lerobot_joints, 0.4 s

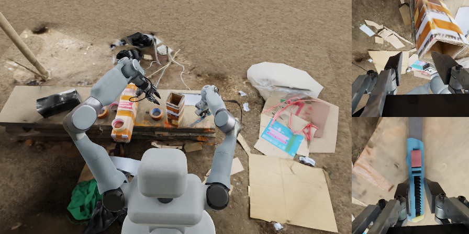R joints -147 -75 70 39 31 27 -63, 657 -231 14, 0 0 -100, 74 67 0, 22. L joints 108 65 -70 -68 104 -14 -75, 552 75 360, -3 -47 -88, 100 -7 0, 44. Camera -156 -46 1346, 52 1 -86, 3 -100 0
{"right_j1.pos": -147.0, "right_j2.pos": -75.4, "right_j3.pos": 69.8, "right_j4.pos": 39.1, "right_j5.pos": 30.7, "right_j6.pos": 27.1, "right_j7.pos": -62.6, "right_grip.pos": 22, "left_j1.pos": 107.8, "left_j2.pos": 65.1, "left_j3.pos": -70.2, "left_j4.pos": -67.6, "left_j5.pos": 103.5, "left_j6.pos": -14.3, "left_j7.pos": -75.5, "left_grip.pos": 44}

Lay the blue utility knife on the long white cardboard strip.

{"right_j1.pos": -146.2, "right_j2.pos": -75.1, "right_j3.pos": 69.9, "right_j4.pos": 39.8, "right_j5.pos": 31.2, "right_j6.pos": 26.2, "right_j7.pos": -63.2, "right_grip.pos": 0, "left_j1.pos": 107.8, "left_j2.pos": 65.1, "left_j3.pos": -70.2, "left_j4.pos": -67.6, "left_j5.pos": 103.5, "left_j6.pos": -14.3, "left_j7.pos": -75.5, "left_grip.pos": 45}
